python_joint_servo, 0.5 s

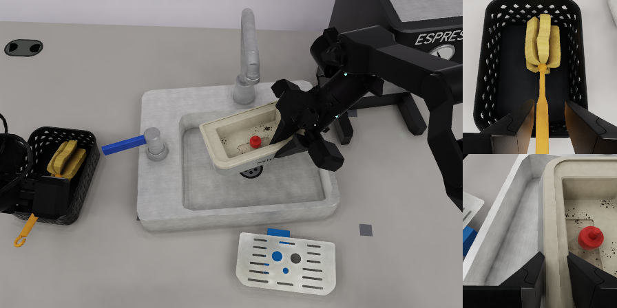R joints 18 139 107 -65 -44 -96, 379 -75 104, -28 62 -73, 92 38 -3, 21. L joints 8 71 29 -15 11 12, 279 344 109, 50 -6 -86, -11 -99 1, 30. Camera -4 -6 710, 52 2 -85, 4 -100 0
right.servo_j([0.306, 2.431, 1.872, -1.140, -0.759, -1.667])
right.gripper.move(0.021)
left.servo_j([0.147, 1.238, 0.503, -0.266, 0.185, 0.215])
left.gripper.move(0.030)

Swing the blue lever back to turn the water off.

right.gripper.move(0.000)
left.servo_j([0.001, 1.376, 0.741, -0.302, 0.207, 0.234])
